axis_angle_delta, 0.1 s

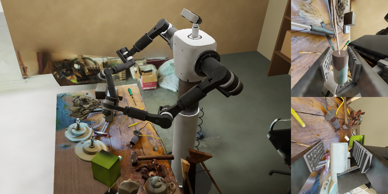R 532 -15 167, 0 81 -58, 26 56 79, 50. L 569 -24 170, -27 -80 -53, -21 -49 85, 26. Camera 871 1473 1297, -28 -78 -56, -94 34 0

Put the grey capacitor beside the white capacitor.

right position: -0.2 -1.8 1.3; rotation: -0.98 -0.10 -0.17 0.3; gripper: 5.0
left position: 0.6 1.9 1.0; rotation: 0.74 -0.37 -0.56 0.5; gripper: 0.0
